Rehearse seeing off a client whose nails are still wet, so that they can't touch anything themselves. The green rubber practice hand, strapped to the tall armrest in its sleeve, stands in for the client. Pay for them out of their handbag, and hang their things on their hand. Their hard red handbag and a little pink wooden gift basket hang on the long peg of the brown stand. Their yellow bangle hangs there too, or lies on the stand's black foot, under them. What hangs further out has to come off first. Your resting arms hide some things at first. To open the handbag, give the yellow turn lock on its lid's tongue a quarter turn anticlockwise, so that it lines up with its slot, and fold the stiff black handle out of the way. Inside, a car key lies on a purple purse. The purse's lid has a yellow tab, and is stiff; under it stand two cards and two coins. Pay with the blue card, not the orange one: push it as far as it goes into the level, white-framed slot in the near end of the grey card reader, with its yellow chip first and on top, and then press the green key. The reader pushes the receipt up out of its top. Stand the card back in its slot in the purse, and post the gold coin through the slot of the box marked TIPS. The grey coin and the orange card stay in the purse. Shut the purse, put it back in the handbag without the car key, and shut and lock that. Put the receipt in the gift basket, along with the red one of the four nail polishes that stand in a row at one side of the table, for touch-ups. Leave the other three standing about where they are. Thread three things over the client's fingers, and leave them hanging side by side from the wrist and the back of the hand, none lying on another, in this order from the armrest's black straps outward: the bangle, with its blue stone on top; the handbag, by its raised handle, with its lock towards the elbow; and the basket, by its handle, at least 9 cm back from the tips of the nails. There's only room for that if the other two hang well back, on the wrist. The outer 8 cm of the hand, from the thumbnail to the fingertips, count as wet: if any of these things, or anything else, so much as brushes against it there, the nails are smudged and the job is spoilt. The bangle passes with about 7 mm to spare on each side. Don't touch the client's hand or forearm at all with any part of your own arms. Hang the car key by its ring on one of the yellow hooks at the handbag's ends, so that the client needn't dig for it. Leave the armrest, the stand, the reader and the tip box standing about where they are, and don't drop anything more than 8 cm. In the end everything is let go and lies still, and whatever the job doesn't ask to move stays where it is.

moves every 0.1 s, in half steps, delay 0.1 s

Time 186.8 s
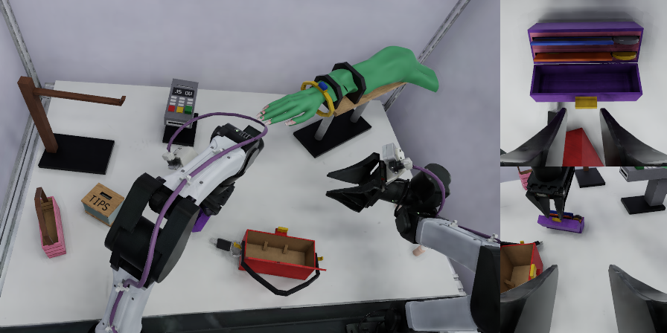C553 R580665364402499518518499598050 L515695360467593513545503589034

L490438493524538505500
L482438493530544507500
L478450503532548506495
L481462513532550508495
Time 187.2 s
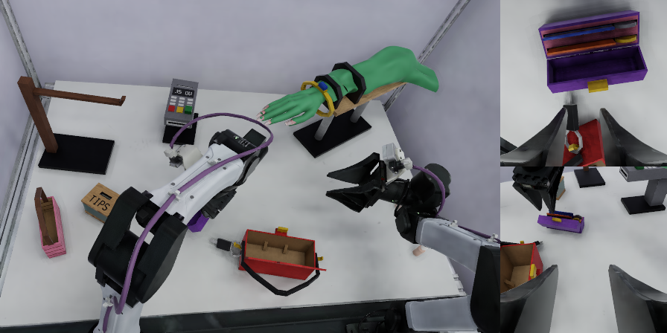C553 R580665364402499518518499598050 L514689357468591525557498582033

L483472523532550508495
L485476529534552508500
L488480533534552508500
L488478535536552506500
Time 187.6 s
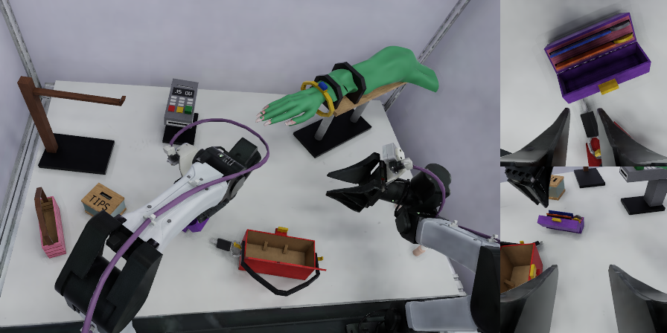C553 R580665364402499518518499598050 L510688355471586541575493566028

L490476539538552506500
L488476541540552506500
L486476541540552506495
L488474543540552504495
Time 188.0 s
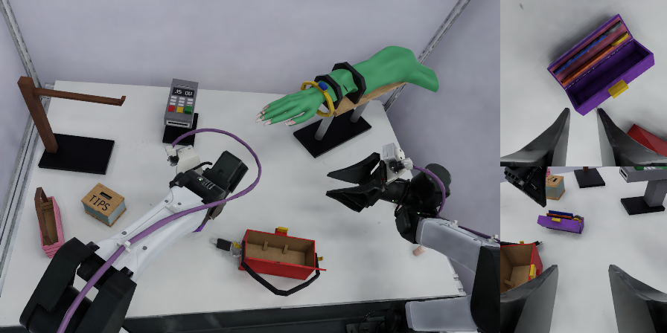C553 R580665364402499518518499598050 L506689354480579559590490543027

L494472540540554502495
L498470540538556500500
L502470540540558500500
L506468540540560500500
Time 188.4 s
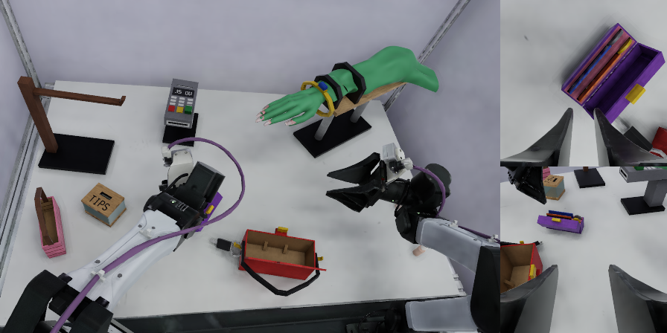C553 R580665364402499518518499598050 L502690355490572569596490525022

L510470538540560500500
L514470535542562502500
L518470531544562502500
L521472527544564502500
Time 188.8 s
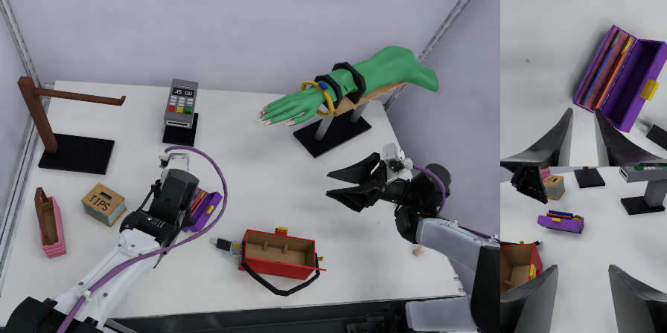C553 R580665364402499518518499598050 L499693355504565576600491502022

L527470523546564502500
L533470520546564502500
L537472516544558500493
L537470514542552498493
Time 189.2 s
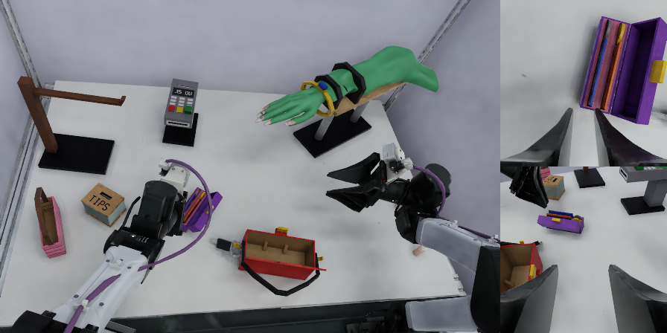C553 R580665364402499518518499598050 L498697353521558579597495478021

L535466516538542498495
L529466519534532496493
L525468521528524497493
L519476521524516495495
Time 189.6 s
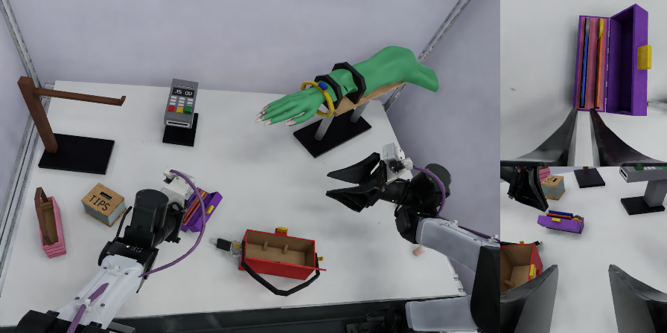C553 R580665364402499518518499598050 L500699352533550580593498463009

L517484519520514495500
L515486517518512495500
L513480517518512495500
L513476515518510495500
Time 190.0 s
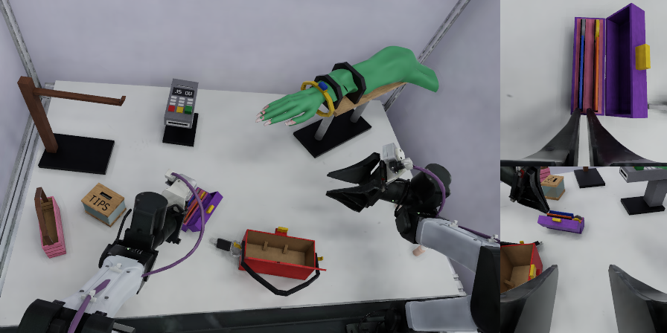C553 R580665364402499518518499598050 L501700353535549580592498461008

L511476511516510495500
L511476511514510497500
L511476511514510497500
L513476511514510497500
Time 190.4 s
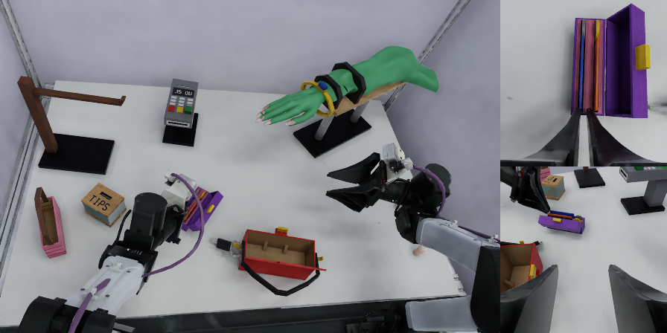C553 R580665364402499518518499598050 L501700353535548580592499461008

L511476511514508495500
L508480510512506497500
L506486508508504498500
L502494504
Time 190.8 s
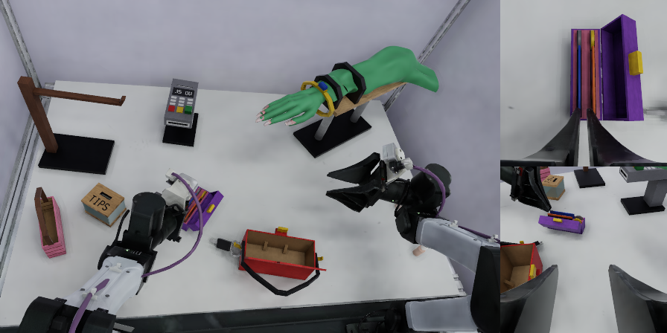C553 R580665364402499518518499598050 L502698355539543582590500457008

hold
hold
L498504498
L498504498
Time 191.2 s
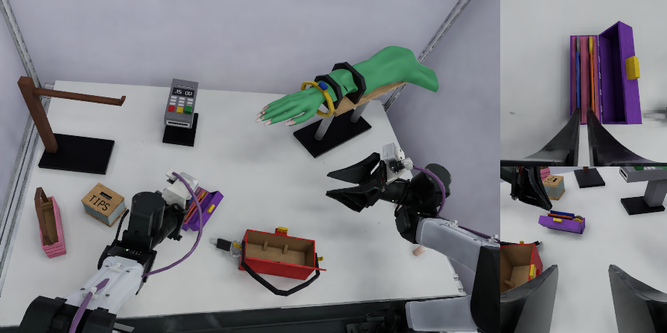C553 R580665364402499518518499598050 L502697355540542582590500456008

L498504498
L498504498
L498504498
L498504498
L498504498
L498504498
L496502504
L494502510
L495502514
L497496514
L503486514
L505478516506502500500
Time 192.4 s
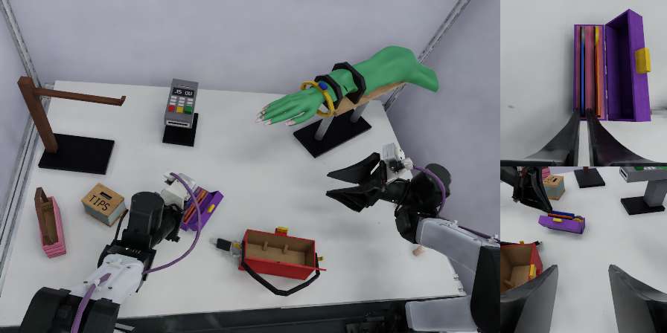C553 R580665364402499518518499598050 L501700355538545581591499458008

L507476516506502500500
L507476516506502500500
L507476516506502500500
L507478514506502500500
L504482510
L502492504
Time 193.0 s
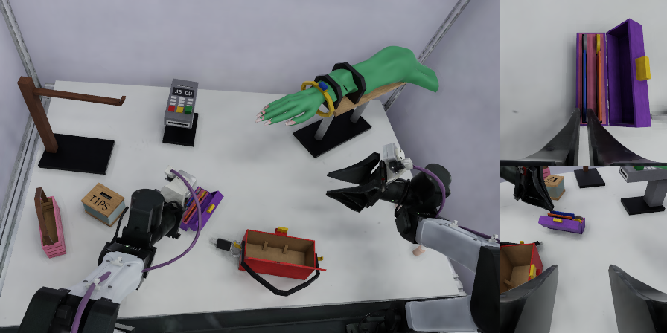C553 R580665364402499518518499598050 L501698357538543582591500458008

hold
hold
hold
L504498500
L506498498
L504498498
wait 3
L504498500
L504498498
L504498498
hold
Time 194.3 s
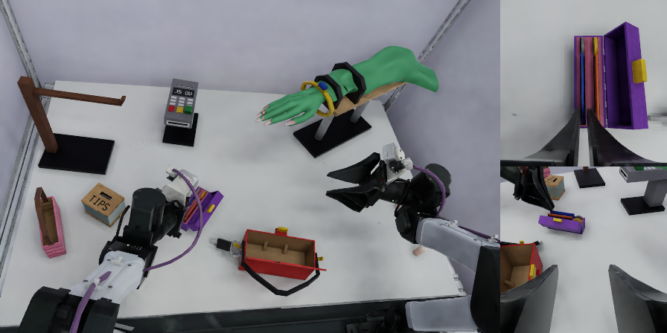C553 R580665364402499518518499598050 L502698356539543581590500457008

hold
hold
L496502500
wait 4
L496502500
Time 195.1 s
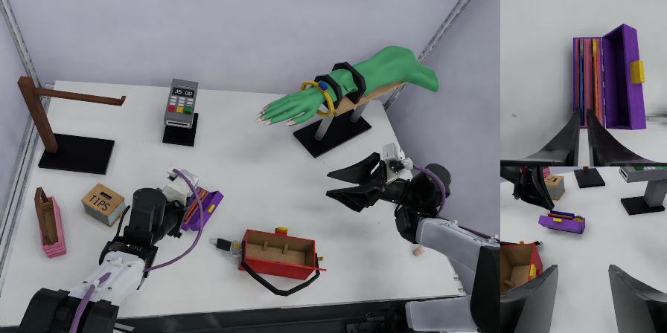C553 R580665364402499518518499598050 L502697356539543581590500457008

L496502500
L496502500
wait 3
L498508502
L496514502502498500500
L496514502
L496520502
L496526498
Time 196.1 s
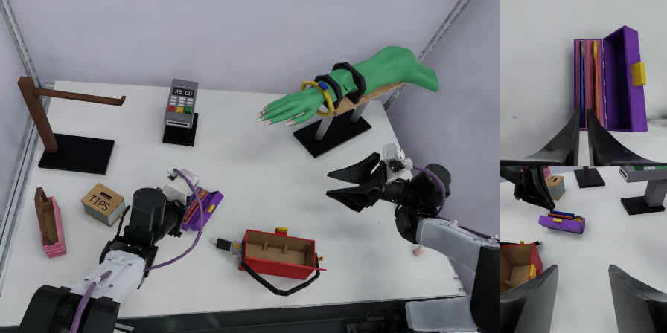C553 R580665364402499518518499598050 L502697357539542582590500457008

L496532496
L496526496
L496518496
L496510498
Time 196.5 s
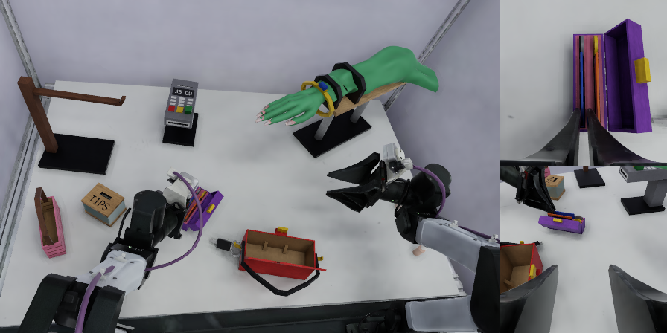C553 R580665364402499518518499598050 L502700357539543582590500457008

L496510496
L496514494
L496514494
L496514494
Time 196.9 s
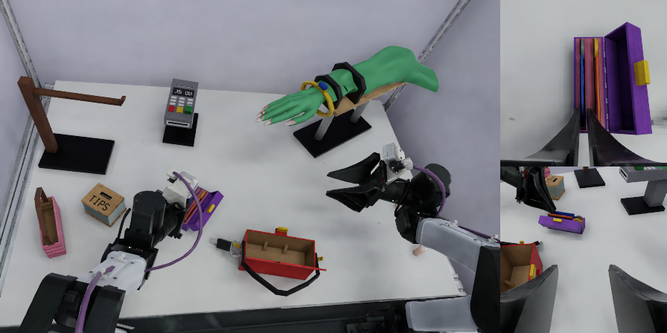C553 R580665364402499518518499598050 L502700357539541582590500457008

L496508498
hold
hold
hold
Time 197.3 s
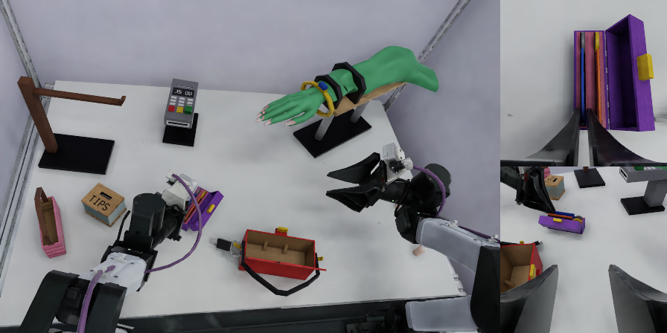C553 R580665364402499518518499598050 L502701357539542582590500457008

hold
hold
L500502500498500500492
L500502500498500500492
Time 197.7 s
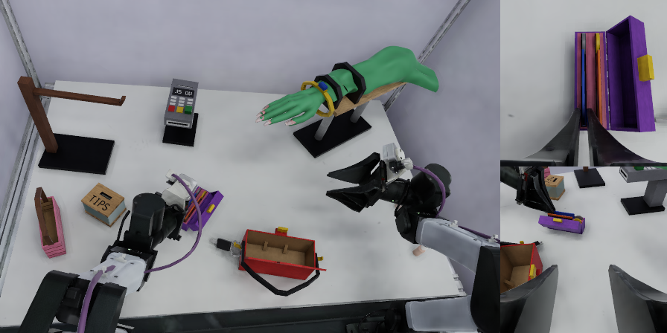C553 R580665364402499518518499598050 L502701357539542582590500457003

L500502500
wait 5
L500486500
L500472498
L500458498
L502446500
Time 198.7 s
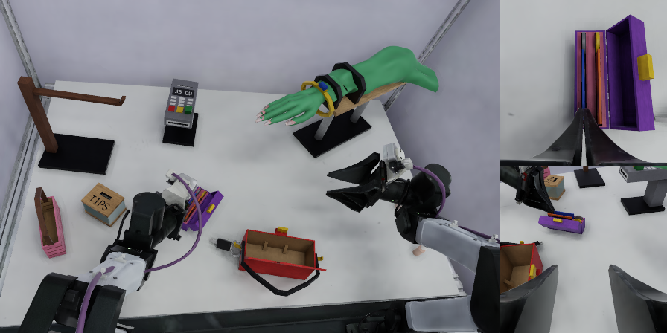C553 R580665364402499518518499598050 L501700356538544581591500457002

L502434504
L502430506
L502446504
L502464502
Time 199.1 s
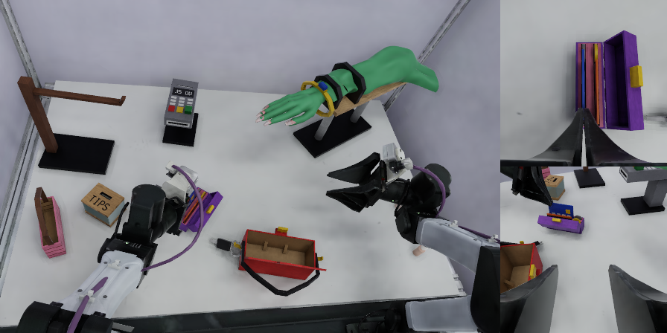C553 R580665364402499518518499598050 L501692357538543582591500458002

L502480500
L502484502
L502478504506502498498
L502474508508502498498
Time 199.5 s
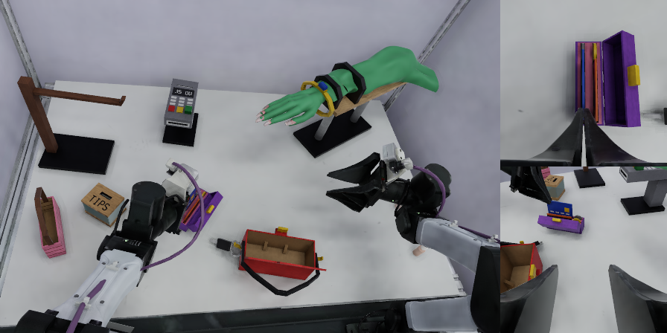C553 R580665364402499518518499598050 L501693356538546581591499458002

L502474508508502498498
L504476508508502498498
L506484506
L504494502
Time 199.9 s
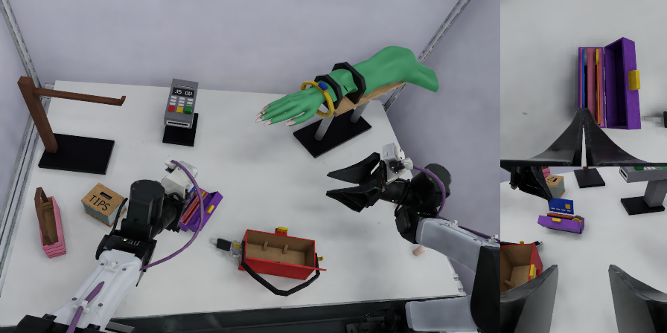C553 R580665364402499518518499598050 L501690357538543582591500458002

L504498500
L504498500
hold
hold
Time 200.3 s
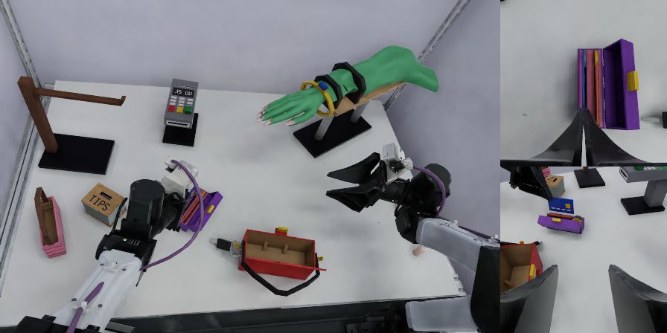C553 R580665364402499518518499598050 L501690357538543582591500458002

hold
hold
hold
hold
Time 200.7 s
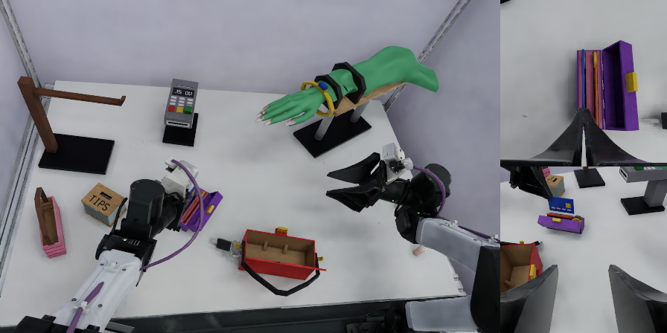C553 R580665364402499518518499598050 L501690357539542582590500457002

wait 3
L496482504498498494498
L494462508497494486498
L487450517495492470498
L483448523492488460498
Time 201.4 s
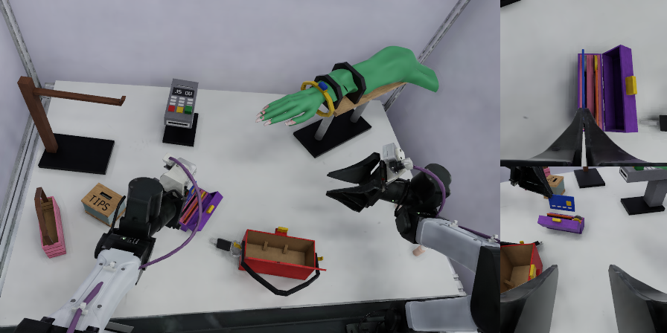C553 R580665364402499518518499598050 L501685359539539583591496459002

L483464523488488453498
L489478521485490449498
L495488524485492447498
L495490528487492445498
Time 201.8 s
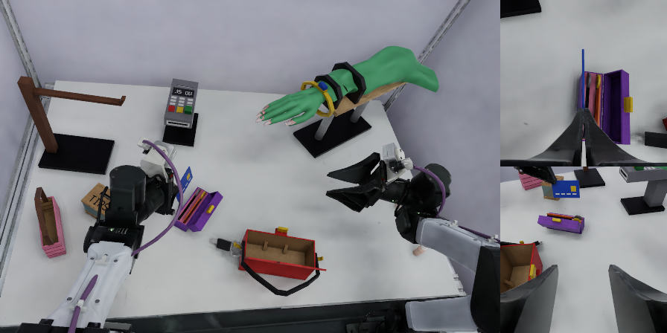C553 R580665364402499518518499598050 L496680362540535585591473468002

L496488532491492444498
L496488534493490444498
L494490534495490444498
L494494532495490444498
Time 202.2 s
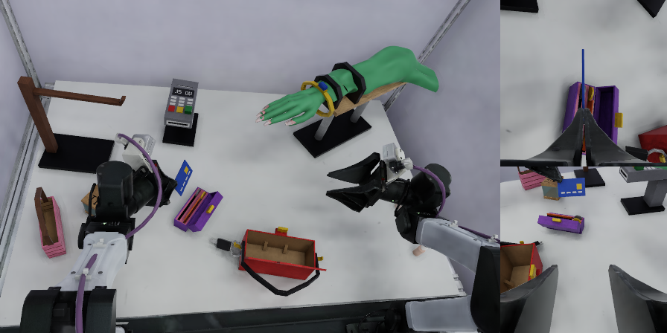C553 R580665364402499518518499598050 L494680368543528586582449476002

L491498530493490444498
L489500529491490444498
L489502527491488444498
L487502527491488444498
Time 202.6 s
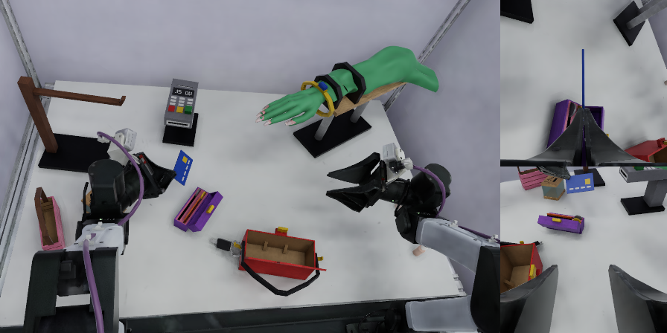C553 R580665364402499518518499598050 L491679373543520588568428483002

L487502527491488444498
L485504525491488444498
L485504525491488444498
L483502527493486444498
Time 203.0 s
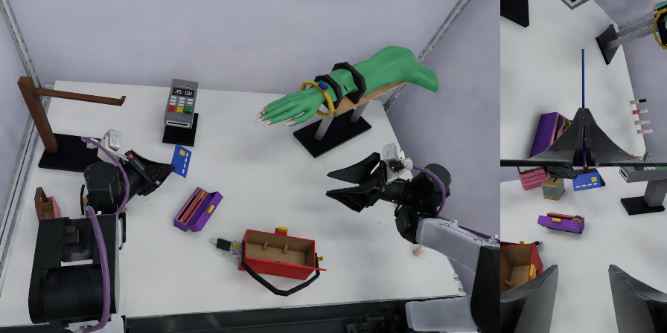C553 R580665364402499518518499598050 L489680378542514590547412491002

L483500527493486444498
L482496531493484444498
L478492533495484446498
L474490537495482446498
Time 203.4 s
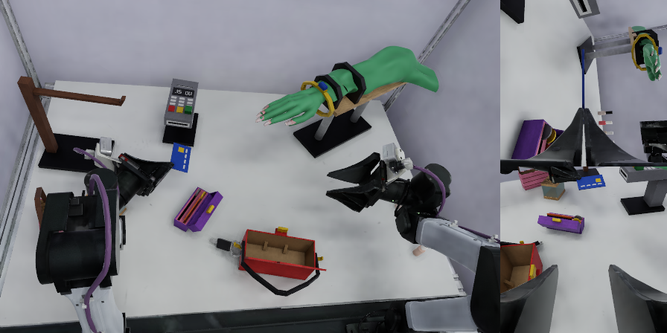C553 R580665364402499518518499598050 L487682381541509590526403498002

L472488541498482454498
L474488541498482462499
L478488533499486474499
L483492529501488484498
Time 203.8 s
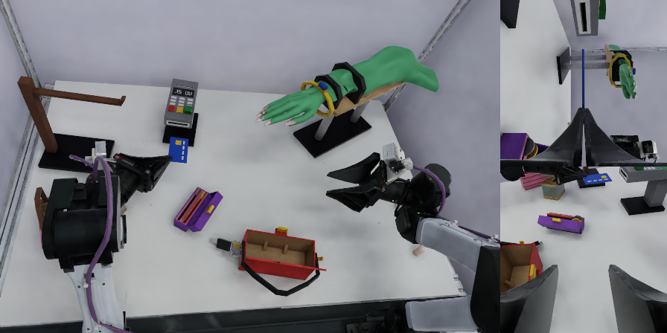C553 R580665364402499518518499598050 L485682385538504592505400502002

L487498527500492492499
L489504527500492496498
L491508528498494498499
L493510528496494500498
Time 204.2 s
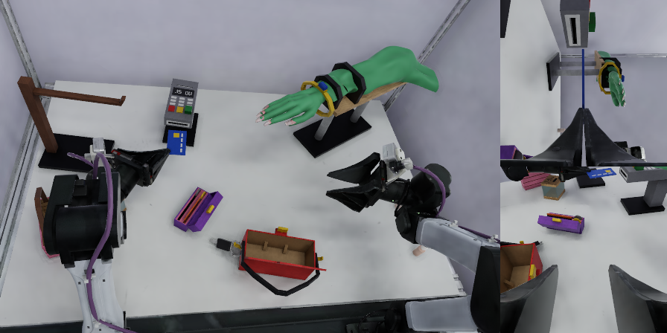C553 R580665364402499518518499598050 L483680389536500593500400500002

L493514522496494500498
L493518516494492500498
L494524510492494498498
L494524510492494498498
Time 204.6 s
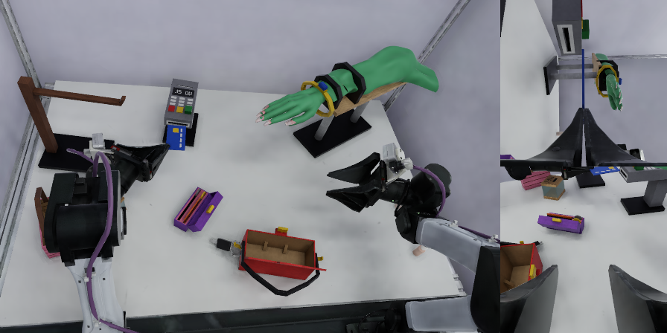C553 R580665364402499518518499598050 L483678390536499593500400499002

L494524510492494498498
L496522510492494500498
L496518508494496500498
L498512506
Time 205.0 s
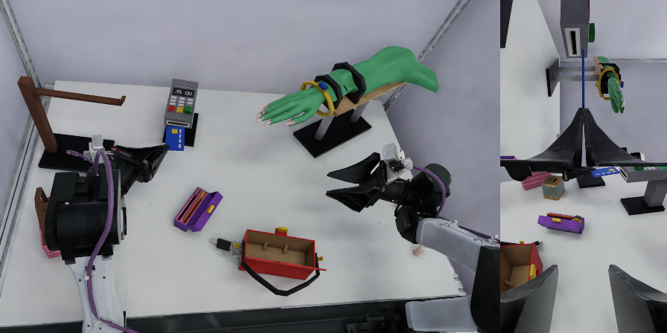C553 R580665364402499518518499598050 L482680391534501594499400501002

L498506504
hold
hold
hold
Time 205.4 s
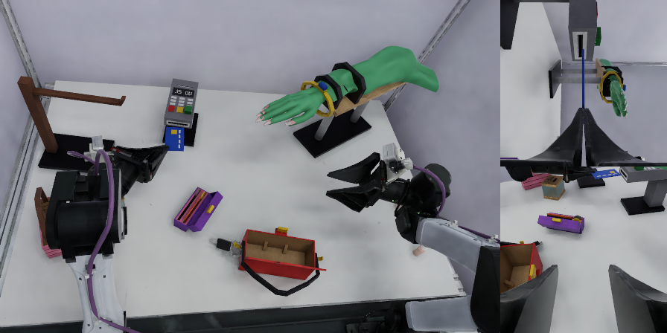C553 R580665364402499518518499598050 L482682392533502594499400503002

hold
L500500504
L500502510500500502498
L500502510
L499506512
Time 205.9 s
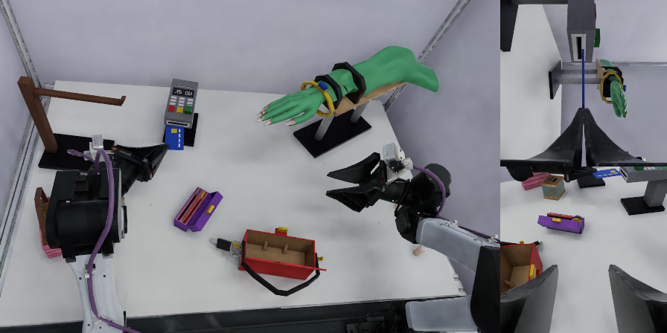C553 R580665364402499518518499598050 L482681393533502594500400502002

L499508512
L498508510
L498506506
L500504500
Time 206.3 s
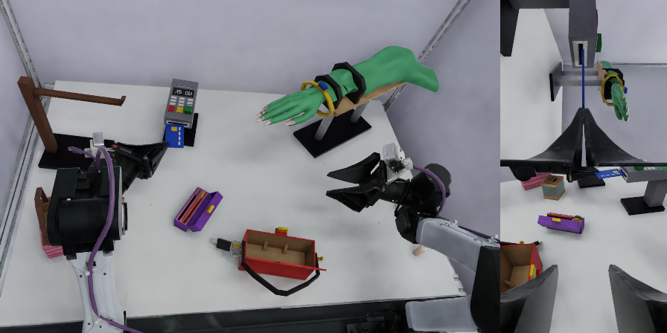C553 R580665364402499518518499598050 L482682395533502594500400502002

hold
hold
L502502502498496500498
L502502506498494500498
L504502508500492500498
